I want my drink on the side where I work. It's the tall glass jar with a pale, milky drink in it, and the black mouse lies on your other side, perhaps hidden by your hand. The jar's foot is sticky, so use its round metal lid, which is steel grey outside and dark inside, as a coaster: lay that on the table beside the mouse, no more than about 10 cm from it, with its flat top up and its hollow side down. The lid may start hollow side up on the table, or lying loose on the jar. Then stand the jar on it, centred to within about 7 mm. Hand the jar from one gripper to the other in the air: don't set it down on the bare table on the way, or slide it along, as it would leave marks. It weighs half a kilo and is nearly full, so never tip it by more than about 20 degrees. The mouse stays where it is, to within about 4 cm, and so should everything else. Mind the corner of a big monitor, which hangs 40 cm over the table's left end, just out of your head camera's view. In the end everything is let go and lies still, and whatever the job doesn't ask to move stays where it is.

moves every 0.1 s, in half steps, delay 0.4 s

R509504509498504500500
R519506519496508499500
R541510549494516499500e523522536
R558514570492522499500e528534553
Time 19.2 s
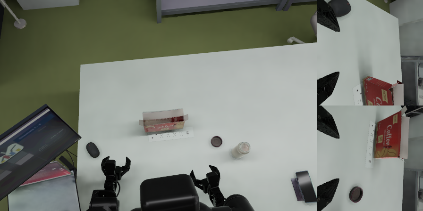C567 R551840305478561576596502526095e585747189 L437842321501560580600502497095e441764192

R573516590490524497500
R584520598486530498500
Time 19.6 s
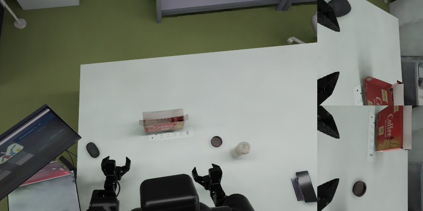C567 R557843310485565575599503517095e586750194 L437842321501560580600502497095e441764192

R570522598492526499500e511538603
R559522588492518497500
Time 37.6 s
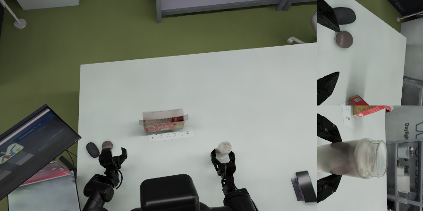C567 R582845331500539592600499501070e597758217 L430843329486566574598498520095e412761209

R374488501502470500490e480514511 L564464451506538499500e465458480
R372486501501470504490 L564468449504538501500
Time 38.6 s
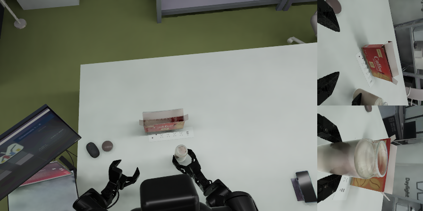C567 R519845326449539576583500555070e591764225 L459825307535558574591500458095e393740201

R374486503502470502490 L504498499
R374484503502472502490 L502498498
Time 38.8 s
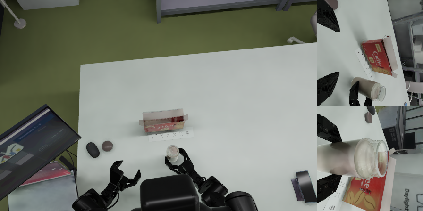C567 R506845325441539570577500564070e588766229 L462824306538558572588500453095e391739202

R394484504504476503490
R410484504504480503490
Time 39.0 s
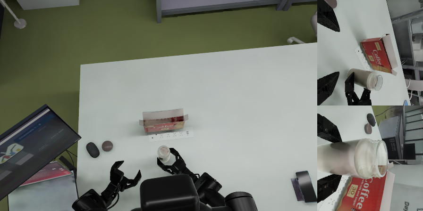C567 R493845324433539563568500573070e584768233 L462823305539557572588501452095e391738202

R440488507502486502490
R459488506502492502490e488498537
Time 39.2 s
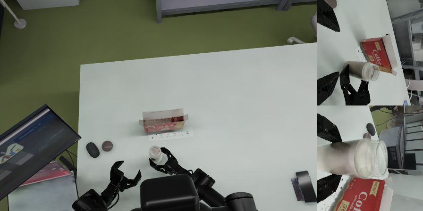C567 R481845323426539555560500580070e579769238 L462823305539557572588501452095e391738202

R481490507e500498524
R493492505
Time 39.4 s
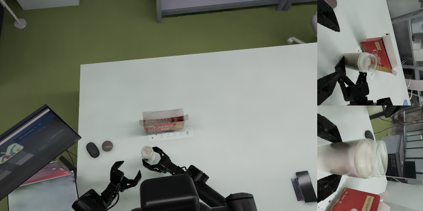C567 R471845322422539549553500585070e574770242 L463823305539557572588501452095e391738202

R499494506
R499494504
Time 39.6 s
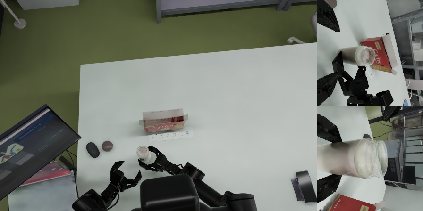C567 R466844322420539546550500587070e571771246 L463823305539557572588501452095e391738202

R497492504
R497492504
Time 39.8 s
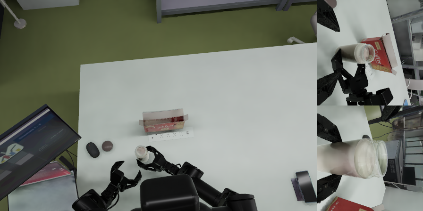C567 R464844323419539545549500587070e571771248 L463823305539557572588501452095e391738202

R497492504
R498494502
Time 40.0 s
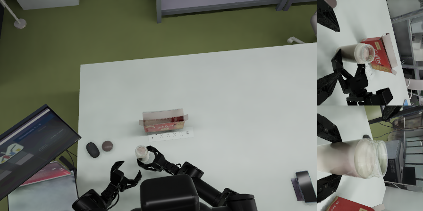C567 R465844323420539545549500587070e571771248 L463823305539557572588501452095e391738202

R498496502
hold
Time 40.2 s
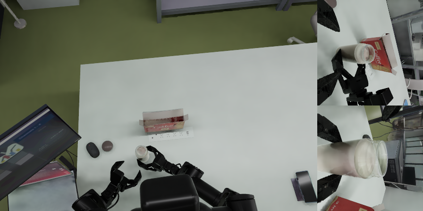C567 R465844323420538545549500587070e571771248 L463823305539557572588501452095e391738202

hold
hold
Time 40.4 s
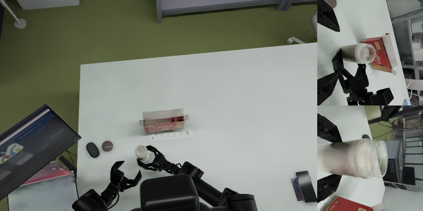C567 R464844323419538545549500587070e572771248 L463823305539557572588501452095e391738202

hold
L505502507
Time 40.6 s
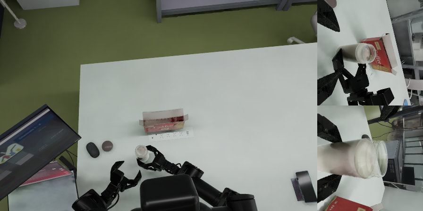C567 R464843323419538545549500587070e572770248 L463823305539557572588501452095e391738202

L508502513
L518506529
L524510542
L533508560
L536508568
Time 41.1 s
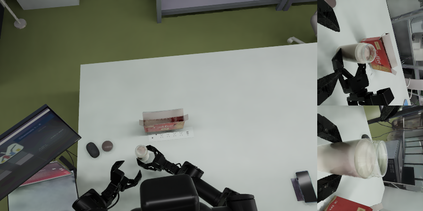C567 R464843323419538545549500587070e572770248 L463823306539557572587501451095e391739202

L535504564
L530504557
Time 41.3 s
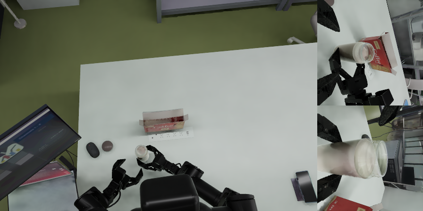C567 R464843323419538545549500587070e572770248 L465824308539558572587501451095e393742203

L522504540
L514502526
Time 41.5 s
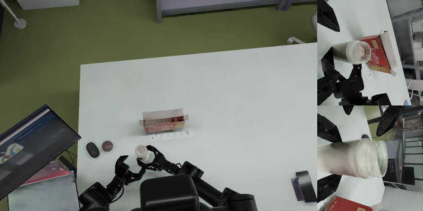C567 R464843323419538545549500587070e572770248 L469825314539558571587501451095e397748206

L506504511498500500460
L502502502498500500460
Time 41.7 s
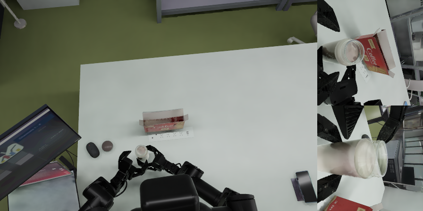C567 R464843323419538545549500587070e572770248 L472826320539558572587501451095e400752210

L502502500500500500460
L502502500500500500460
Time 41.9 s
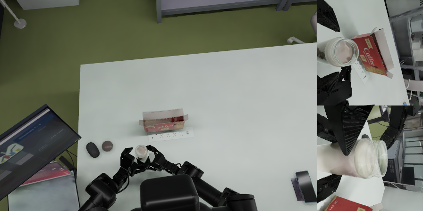C567 R464843323419538545549500587070e572770248 L474826324539557572587501452095e402755212

L500502500500500500460
L500502500500498500460
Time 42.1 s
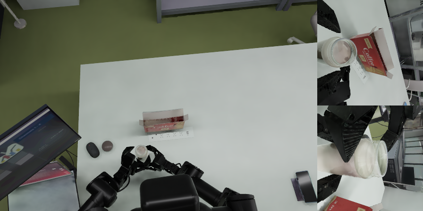C567 R464843323419538545549500587070e572770248 L474826325539557572587501451083e403755213

L500502500500498500460
hold
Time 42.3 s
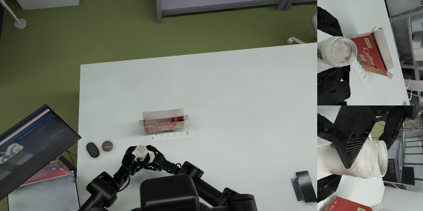C567 R464843323419538545549500587070e571770248 L474826325540557572587500451070e403755213

hold
hold
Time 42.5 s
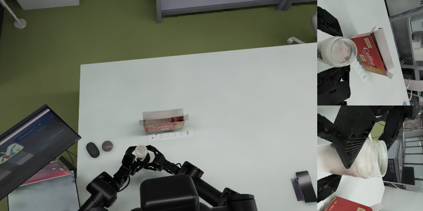C567 R464843323419538545549500587070e571770248 L474826325540557572587500451070e403756213

hold
R500500500500500500525
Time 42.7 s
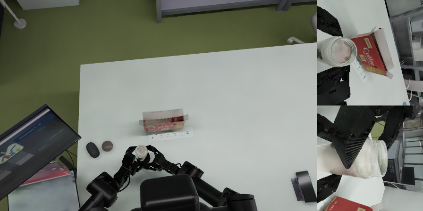C567 R464843323419538545549500587070e571770248 L474826325539557572588500452070e403756213

R500500500500500500525
R500502500500500500523
R507510497498500498513 L503492505
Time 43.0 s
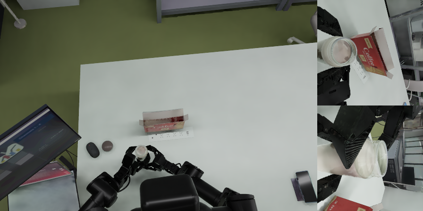C567 R464844323419538545549500587070e571770248 L474826325539557572588500452070e403756213

R507508497 L501492504
R504506499 L501494504
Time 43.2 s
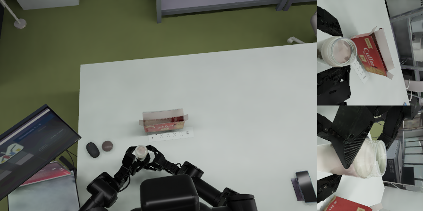C567 R464843323419537545549500587076e571770248 L474827324539558572588500452070e403756213

R504504499 L502496502
R502504498 L502496502
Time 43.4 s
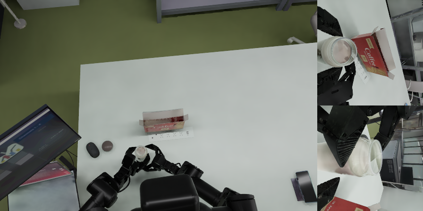C567 R464842324419537545549500587093e571771248 L474827324539558572588500452070e403756213

R509504495
R516502490
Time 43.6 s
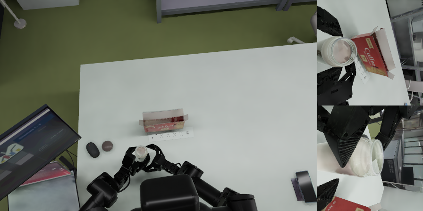C567 R464843323419537545549500587095e571770248 L474827324539558572588500452070e403756213

R533500481 L498500502
R546498475 L494500501
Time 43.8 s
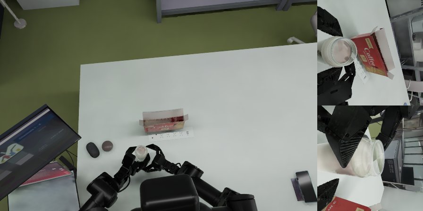C567 R464843323419537545549500587095e572770248 L474827324539558572588500452070e403756213

R566502468e560488481 L474502508500490500490
R575502461e566484476 L454504511498482500490
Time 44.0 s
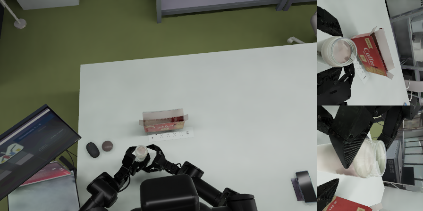C567 R465843323419538545549500587095e572770247 L474827324539558572588501452070e403756213

R571506460 L429506517498472500490
R560504465 L412506523500464500490
